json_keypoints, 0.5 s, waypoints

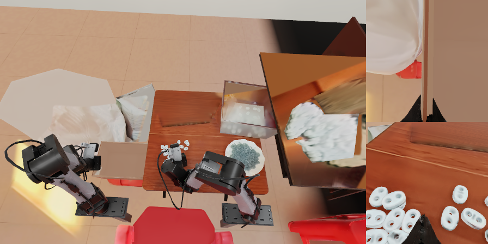R 271 27 12, 88 24 -41, 28 -96 5, 0. L 227 408 -64, 49 -13 -86, 1 -99 15, 3. Camera -119 -21 953, 51 1 -86, 5 -100 2
{"right": {"points": [165.0, -2.1, 60.7, 267.8, 36.2, 11.1, 273.4, 17.0, 12.0]}, "left": {"points": [168.5, 423.3, 39.2, 227.4, 396.8, -62.6, 227.3, 419.3, -66.0]}}

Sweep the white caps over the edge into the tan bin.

{"right": {"points": [163.3, 74.9, 59.4, 266.3, 115.8, 12.3, 272.0, 96.6, 12.4]}, "left": {"points": [168.7, 423.0, 39.4, 227.6, 397.9, -62.6, 227.5, 417.7, -65.6]}}
